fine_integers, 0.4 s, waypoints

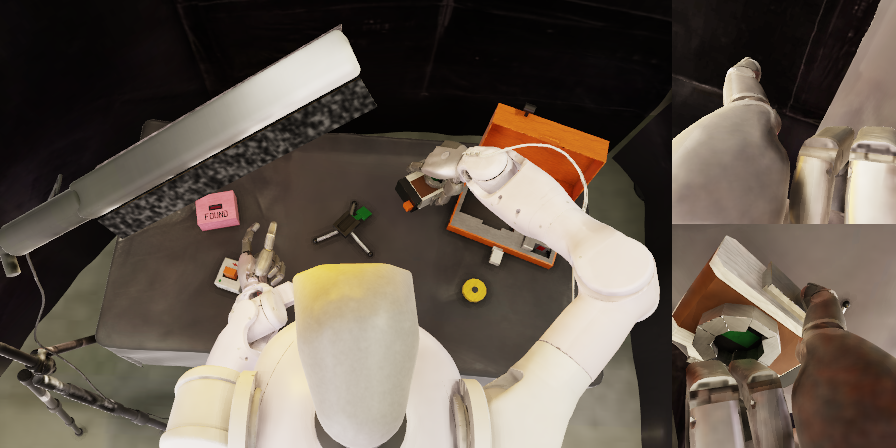R 526 -174 138, -2 1 -100, -80 -60 1, 78, tips -49 -60 200, -48 -154 197, -18 -80 97, 2 -80 89, 20 -86 80. L 408 192 136, 89 -45 7, 30 47 -83, 92, tips -55 53 197, -54 163 195, -16 78 99, 5 79 94, 23 83 83. Camera 9 25 1272, 34 2 -94, 3 -100 -1
52555,-17429,13845,-28087,14015,315,7816,-4922,-5981,20009,-4826,-15417,19684,-1775,-7961,9688,162,-8006,8877,2032,-8604,7984,40814,19243,13586,-4171,15662,-11473,9231,-5531,5282,19693,-5410,16346,19514,-1638,7790,9899,467,7934,9412,2254,8347,8321

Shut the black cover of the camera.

51094,-28792,10473,-23022,21509,12,6568,-4926,-5970,20008,-4805,-15366,19695,-1774,-7961,9689,162,-8007,8877,2032,-8605,7984,40804,19228,13534,-4174,15663,-11473,9472,-5517,5314,19702,-5389,16301,19531,-1633,7782,9908,464,7940,9405,2253,8348,8320
